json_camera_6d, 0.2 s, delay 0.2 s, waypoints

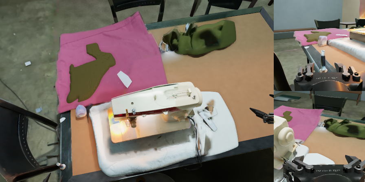R 466 39 705, -41 -36 84, 85 -48 21, 102. L -357 375 814, 18 -75 64, 98 17 -8, 55. Camera 948, 0 -46 -89
{"right": {"position": [0.466, 0.039, 0.705], "rotation": [-0.323, -0.802, -0.502, 0.854, -0.476, 0.211], "gripper": 0.102}, "left": {"position": [-0.357, 0.375, 0.814], "rotation": [0.050, -0.640, -0.767, 0.982, 0.171, -0.078], "gripper": 0.055}}

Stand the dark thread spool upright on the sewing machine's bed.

{"right": {"position": [0.466, 0.039, 0.705], "rotation": [-0.323, -0.802, -0.502, 0.854, -0.476, 0.211], "gripper": 0.102}, "left": {"position": [-0.352, 0.351, 0.844], "rotation": [0.046, -0.639, -0.768, 0.983, 0.167, -0.081], "gripper": 0.047}}
